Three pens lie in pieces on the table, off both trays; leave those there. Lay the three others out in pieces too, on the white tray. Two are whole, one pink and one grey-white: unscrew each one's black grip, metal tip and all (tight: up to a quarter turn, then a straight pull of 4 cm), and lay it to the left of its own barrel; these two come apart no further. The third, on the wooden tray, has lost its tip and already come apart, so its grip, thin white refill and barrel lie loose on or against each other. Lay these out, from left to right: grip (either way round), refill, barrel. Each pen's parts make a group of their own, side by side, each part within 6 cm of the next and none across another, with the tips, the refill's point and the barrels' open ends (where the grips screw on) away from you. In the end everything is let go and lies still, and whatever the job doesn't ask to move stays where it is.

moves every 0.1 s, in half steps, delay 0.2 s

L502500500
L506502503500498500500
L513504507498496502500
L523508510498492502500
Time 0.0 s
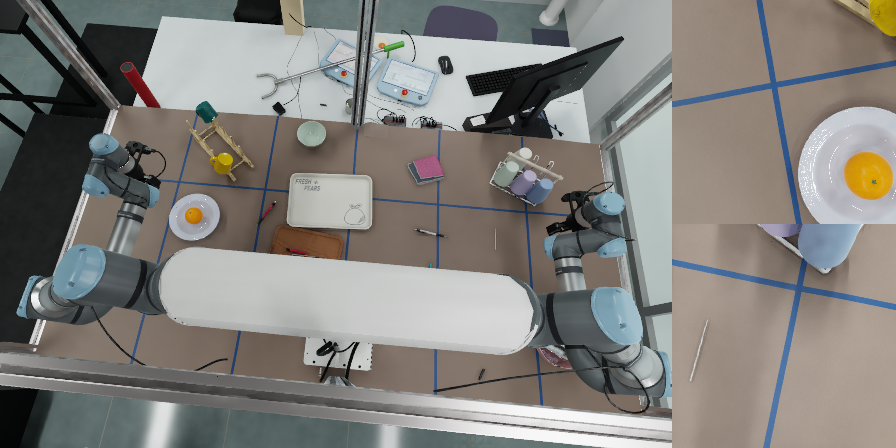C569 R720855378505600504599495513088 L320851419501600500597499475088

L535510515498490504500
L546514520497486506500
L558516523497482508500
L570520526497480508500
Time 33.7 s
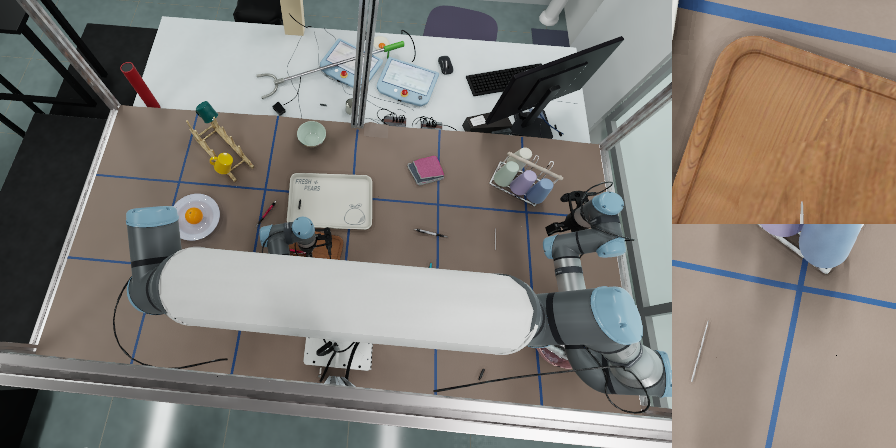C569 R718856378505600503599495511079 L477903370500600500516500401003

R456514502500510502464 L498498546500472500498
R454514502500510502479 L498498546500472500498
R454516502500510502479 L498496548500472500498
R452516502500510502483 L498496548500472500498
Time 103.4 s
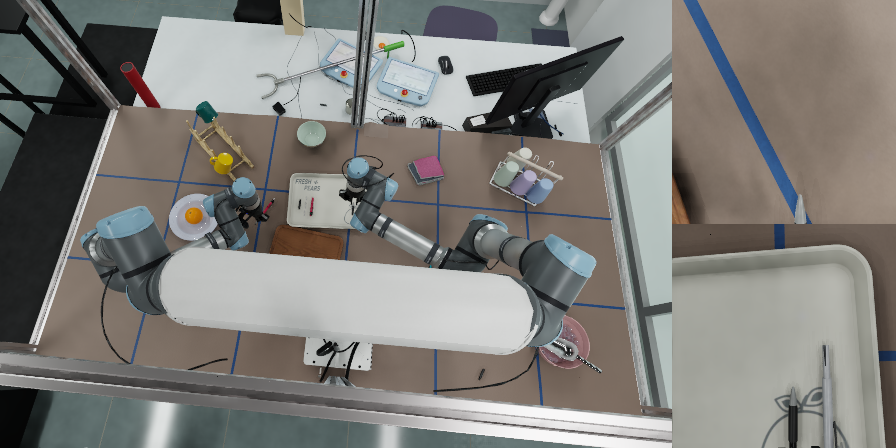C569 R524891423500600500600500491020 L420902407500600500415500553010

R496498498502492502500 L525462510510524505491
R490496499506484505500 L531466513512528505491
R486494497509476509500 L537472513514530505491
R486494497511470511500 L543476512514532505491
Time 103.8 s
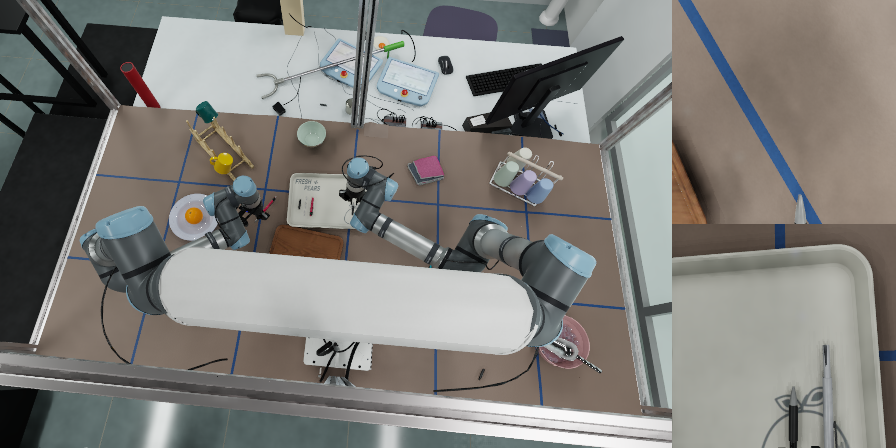C569 R524891423499600500600501493020 L422896408499600503419497559010

R486494495511468513500 L545482512514532505491
R484492495511466513500 L547484514512532505491
R484492495511466513500 L547488514513532507491
R484492495511466513500 L549492514513530507491
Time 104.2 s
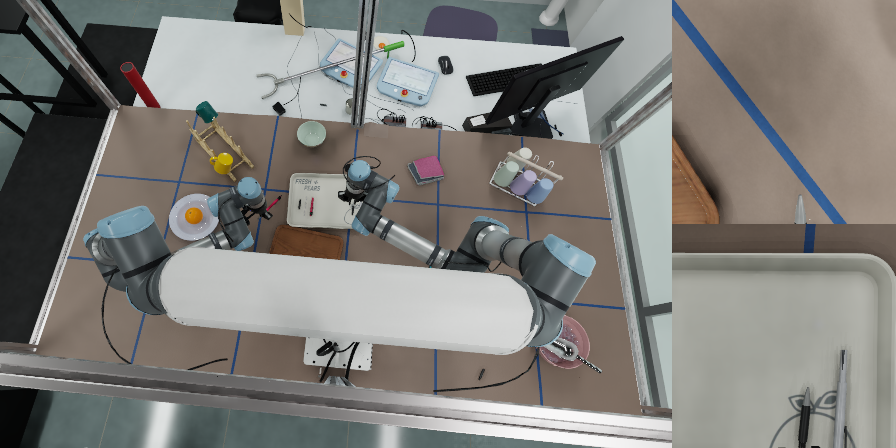C569 R521890422494600504600506505020 L427894410497599510428491568010

R484492495511466513500 L549494514515530507491
R484492495511466513500 L549496514514530505491
R484492495511466513500 L550496516514532505491
R484492495511466513500 L552496516514532505491
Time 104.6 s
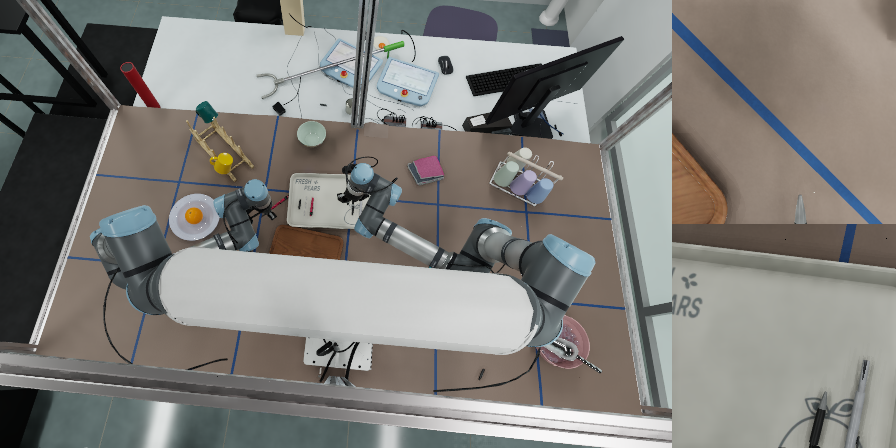C569 R519889422488599508597511520020 L432893411496599516437485576010

R484492495511466513500 L552496516514532505491
R484492495511466515500 L552496516514532505491
R484492495511466515500 L551496514514532505491
R484492495511466515500 L551498514512532505491
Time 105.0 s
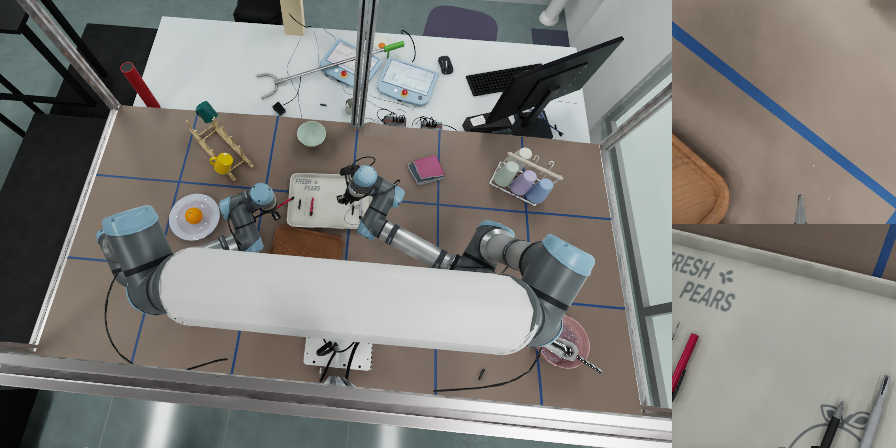C569 R517887421481598510593515534020 L438892414496598522448480583010

R484492495511466513500 L551498514512530505491
R484492495511466513500 L551498514512530505491
R484492495511466513500 L550498516514530505491
R484492495513466513500 L550498516514532505491
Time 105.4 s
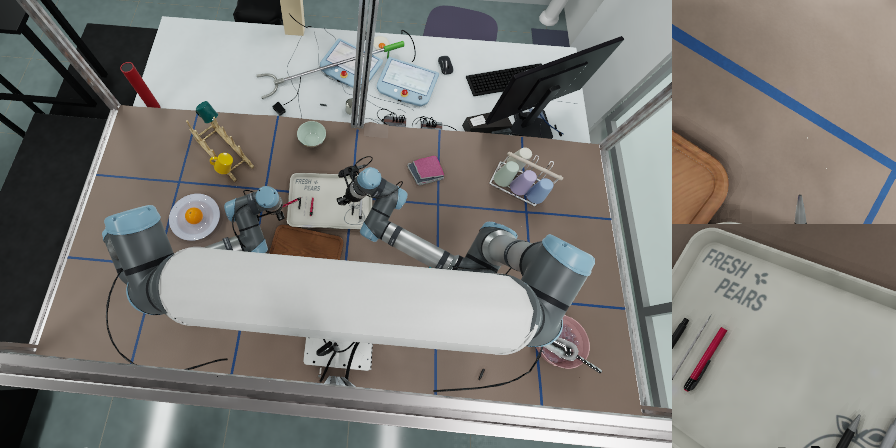C569 R514886421473596511586518547020 L443891415498596528459474587010

R486492495513466513500 L550498516515532507491
R486494497511466513500 L551498514515532507491
R486494497511466513500 L551498514513532507491
R486494497511466513500 L551498514512532505491
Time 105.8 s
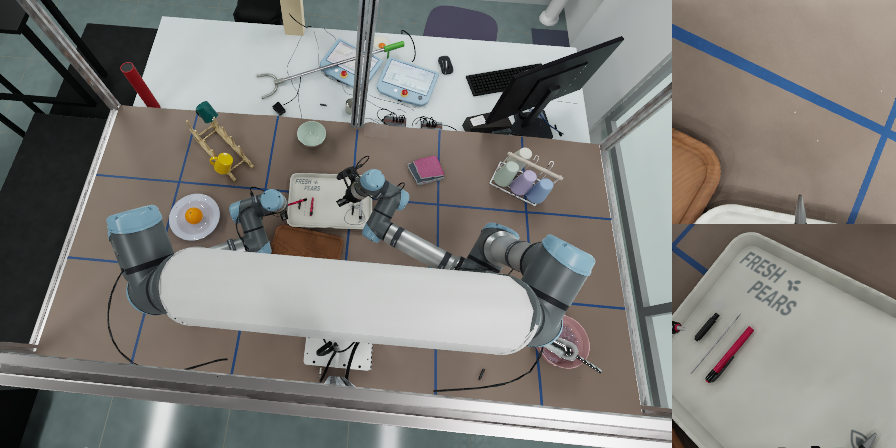C569 R511885420466593512577520560020 L449891417499594534471468590010

R488492499511466513500 L551498514512532505491
R488492499511466513500 L551498514514530505491
R488492499511466513500 L551498514514530505491
R488492499511466513500 L549498514514530505491
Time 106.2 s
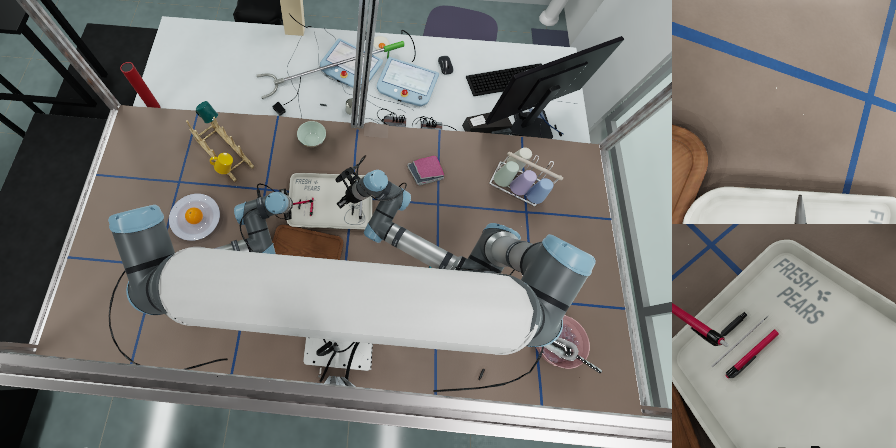C569 R509884419459591510566522572020 L454890419502592538484462591010

R492494499509474511500 L539498511510524505491
R492494499509476509500 L537498511510522503491
R494496499509478509500 L535498509508522503491
R494496501509480507500 L533500509508520503491
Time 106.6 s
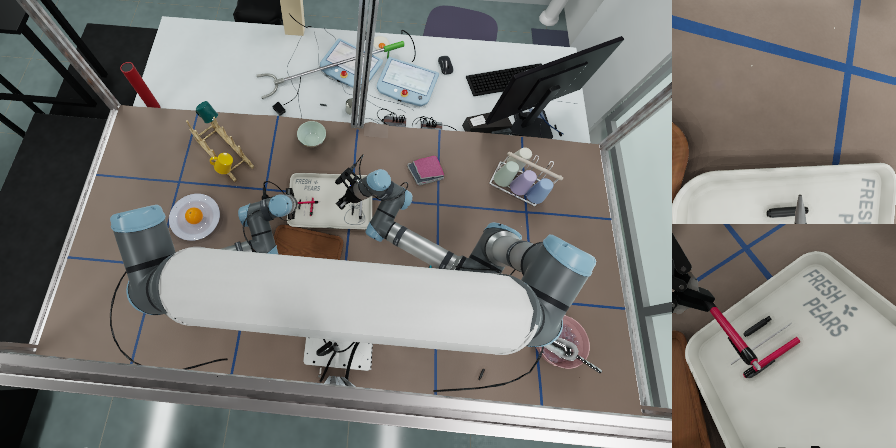C569 R507883419453588508555522581020 L459890421504590543495457590010

R494496501507480507500 L533500507508520503491
R494496501507480507500 L531500507508518503491
R494496501507482507500 L531500505508518503491
R492494503507482507500 L529500506506516503491
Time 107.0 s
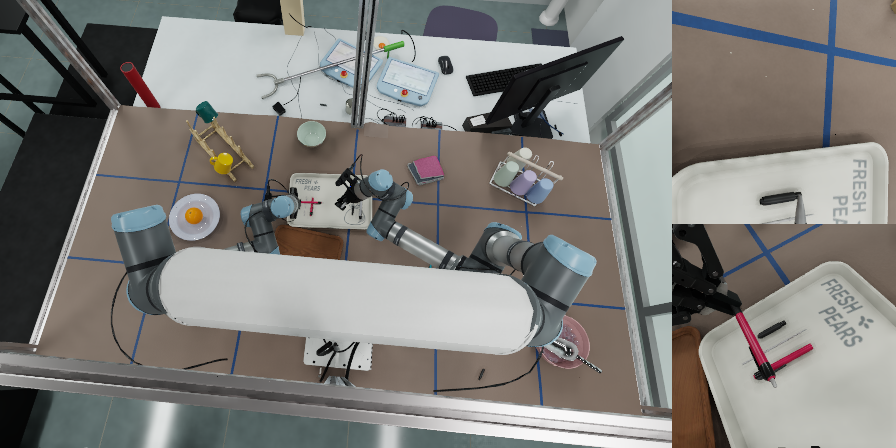C569 R506883418450586507547521586020 L463889422507589546503454589010

R494494502507484507500 L527500506506514501491
R494494502504486506500 L524500504506514501491
R496494502504488506500 L522500504506512501491
R496494502504488506500 L520500504504512502491
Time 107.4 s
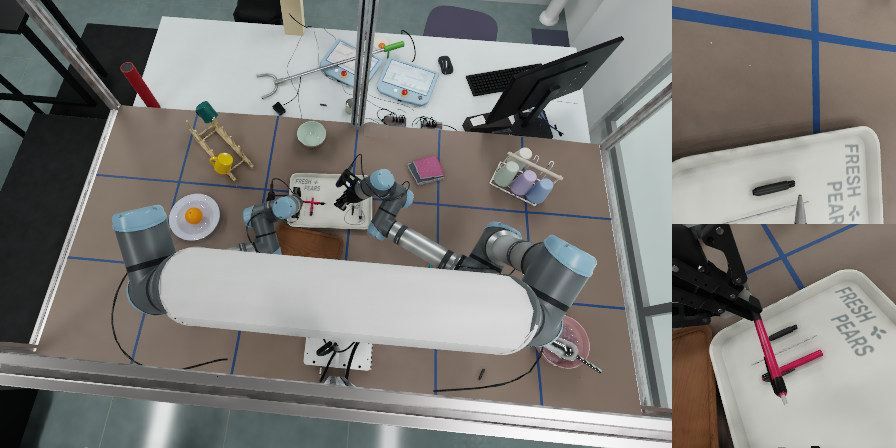C569 R505882418446584505540520589020 L466889423509587548509452587010

R496494502504490504500 L518500502504510502491
R496496502504490504500 L518502502504510502491
R498496502504492504500 L516502503502508502491
R498496504502492504500 L514502501502508502491
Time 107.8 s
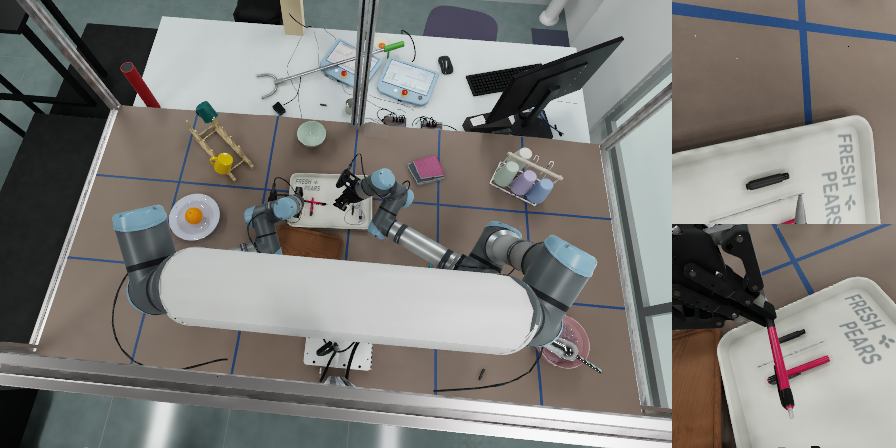C569 R504882418445583504535519591020 L468889424510587549514450585010

R498496504502494504500 L514502501502506502491
R498496504502494502500 L512502501502506502491
R498496504502494502500 L512500501502506500491
R500496504502494502500 L512500501502506500491
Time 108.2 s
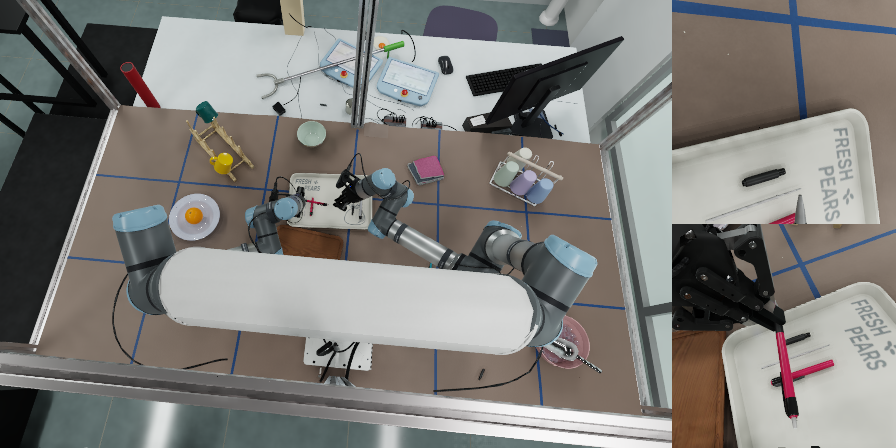C569 R503881417443582503532519593020 L469889424511586550516449585010

R500496504502494502500 L512500501502506500491
R500496504502494502500 L512500501504506500491
R500496502502494502500 L512502501504506502491
R498498502502494502500 L514502501504506502491
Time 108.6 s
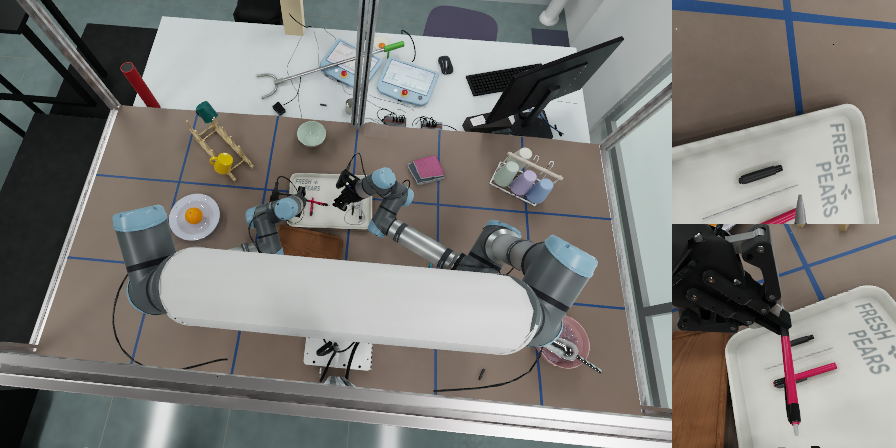C569 R503881417442582502530518594020 L470889425512586550518448584010

R498498502502496502500 L514502501502506502491
R498498500502496504500 L514502501
L512502501
L510502499
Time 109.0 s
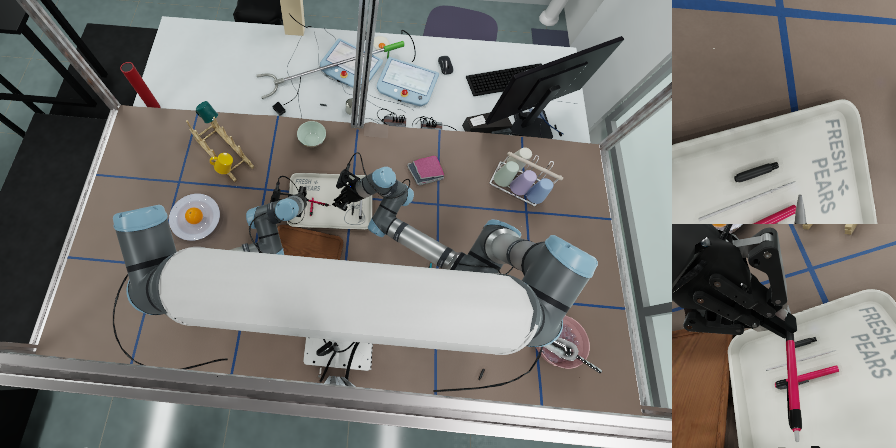C569 R503881418442581501527518595020 L471889425513585551521447583010

L508502499
L506502498
L504502498
L504502498
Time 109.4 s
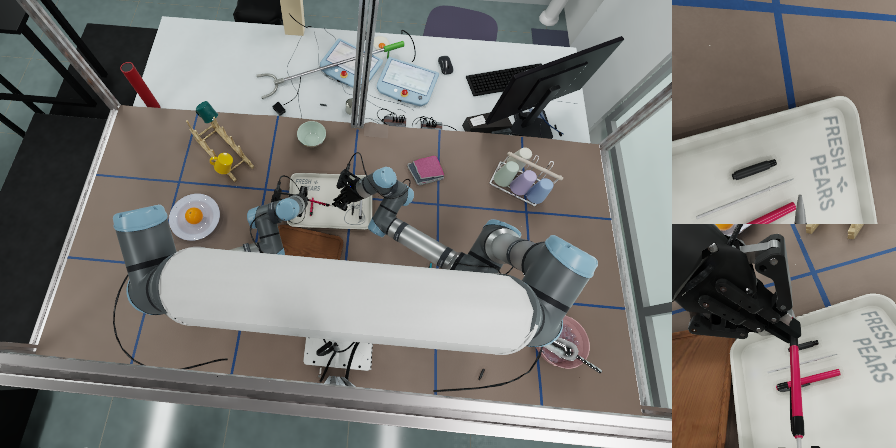C569 R502880418441580501526517595020 L472889425513585551521447582010

hold
hold
hold
hold
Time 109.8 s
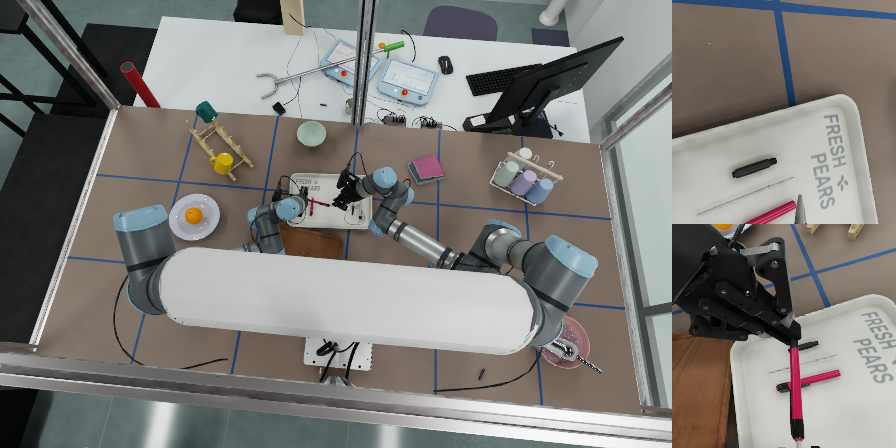C569 R502880418441580501526518595020 L472889425513585551522447582010

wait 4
R488500503500498500507
R476502506500498500507
R467502509500498500507
R457502510500498500507
R453502508
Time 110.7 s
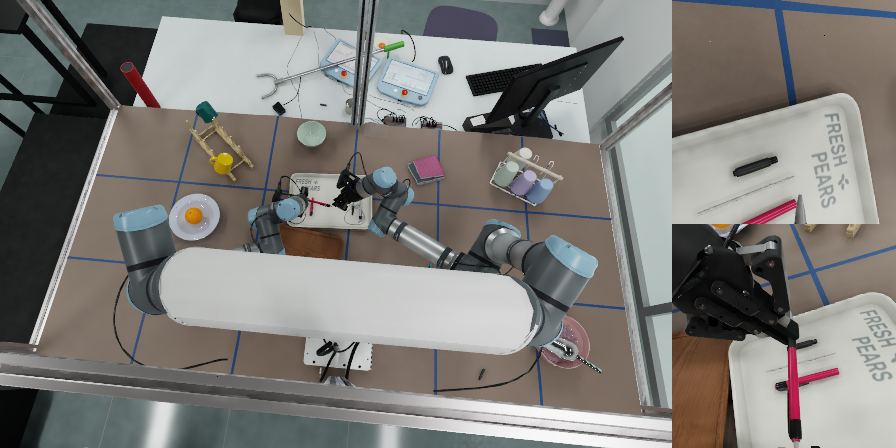C569 R502881418441581501526518595023 L472889425513585551522448582010

R451504508
R451504508
R451504508
R451504508
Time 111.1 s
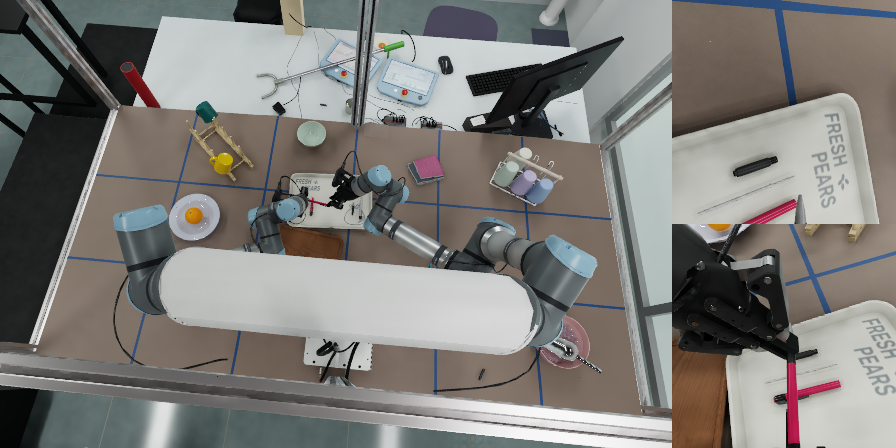C569 R497881420441581501526518595027 L472889425513585551522448582010

R452504506
R462504505
R464504503
R464504503
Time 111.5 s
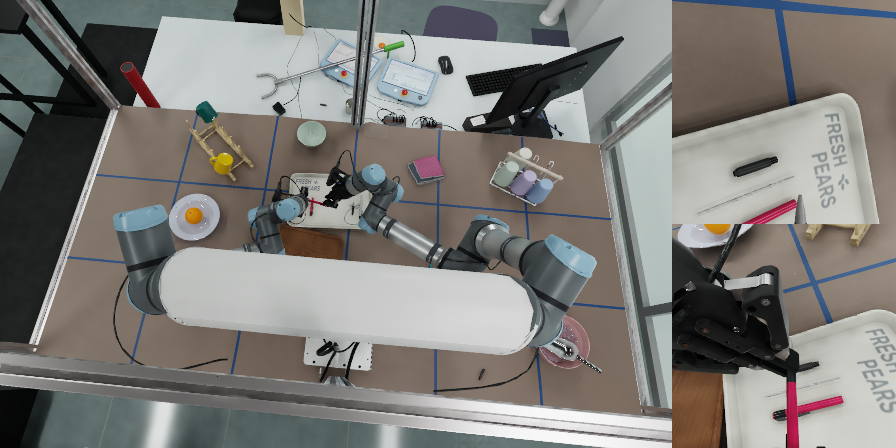C569 R492882421441581501526517595027 L472889425513585551522448582010

R466504503
R466504503
R468506503
R470506503
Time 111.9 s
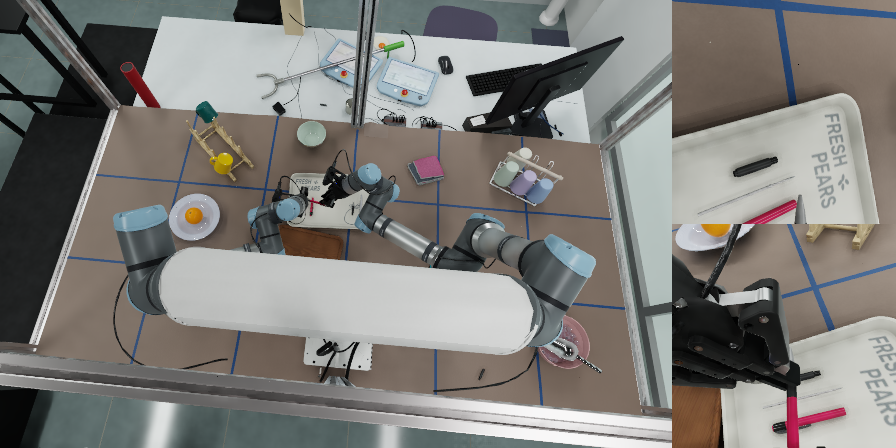C569 R488883422441581501526517595027 L472889425513585551522448582010

R472506500
R476508500
R478508498
R482510498
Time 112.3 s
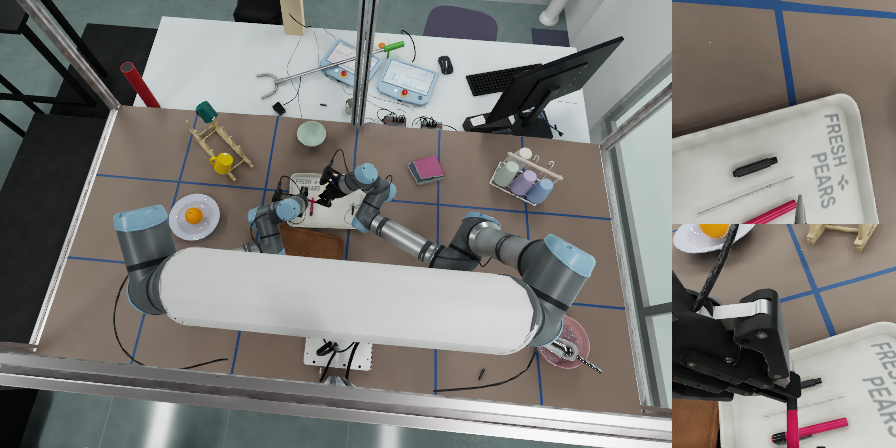C569 R486884422441581501526517595027 L472889425513585551522447582010

R484510497
R484508497
R486508497
R488506497
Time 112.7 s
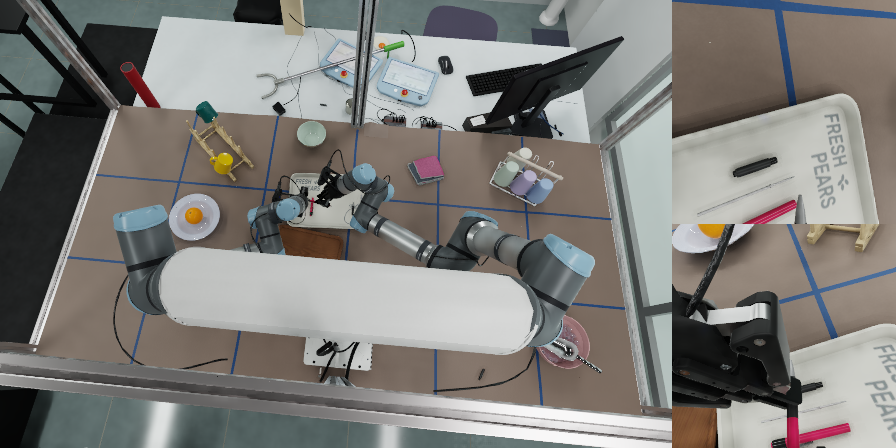C569 R484885423441581501526517595027 L472889425513585551522447582010

R490506497
R492506497
R492506495
R492506495
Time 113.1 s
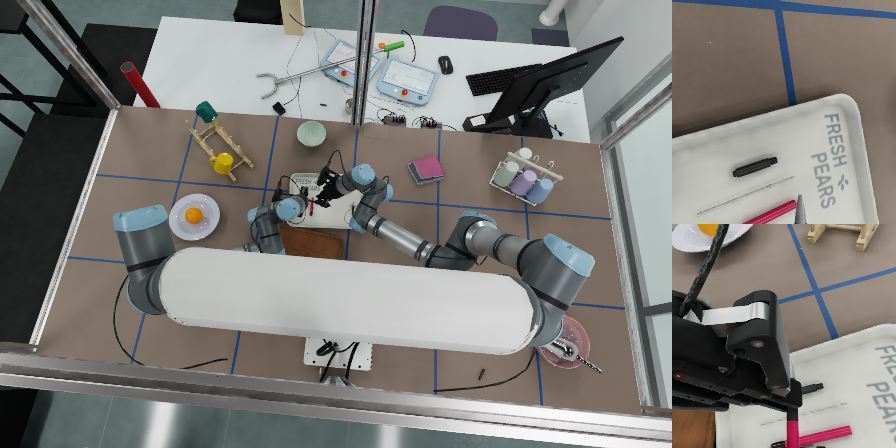C569 R483886423441581501526517595027 L472889425513585551522447582010

R492506495
R494506495
R494508495
R494508495
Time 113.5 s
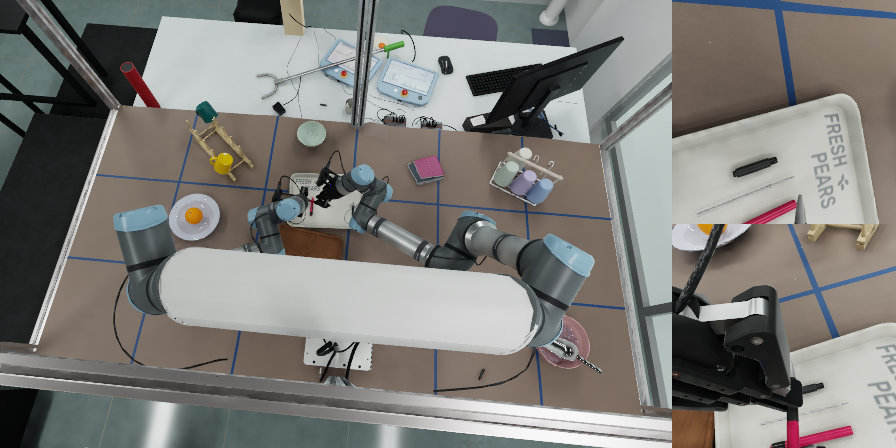C569 R483887423441581501526517595027 L472889425513585551522447582010

R494508495
R494506495
R494506495
R494504497
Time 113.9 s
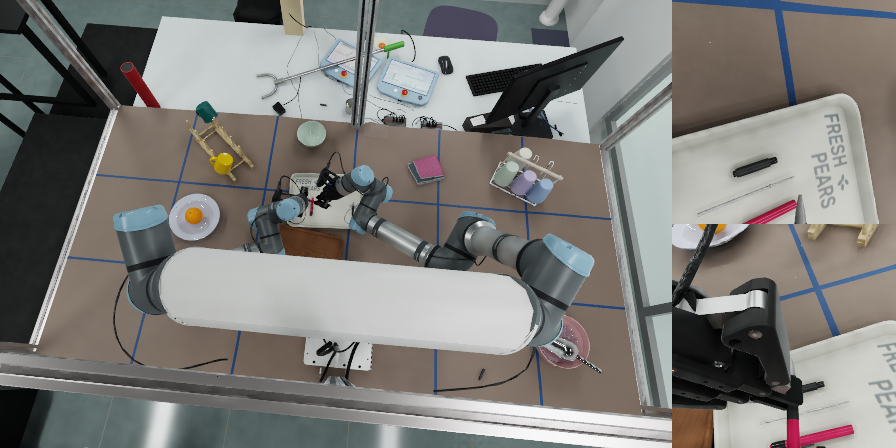C569 R483888422441581501526517595027 L472889425513585551522447582010

R494502497
R494502497
R494500497
R494500497
